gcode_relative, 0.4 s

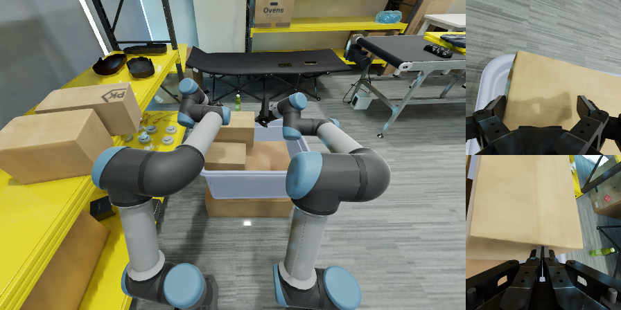R 747 -32 624, 51 52 -69, 83 -9 56, 1. L 769 209 634, 48 -28 -83, 8 -93 36, 85. Camera -120 77 1240, 69 3 -72, 2 -100 -2

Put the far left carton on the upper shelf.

T1 G91 G1 X-2.7 Y0.0 Z45.3 A0.3 B0.3 C0.4 S0.0
T2 G91 G1 X-3.1 Y0.3 Z46.4 A-1.4 B0.2 C0.1 S85.0
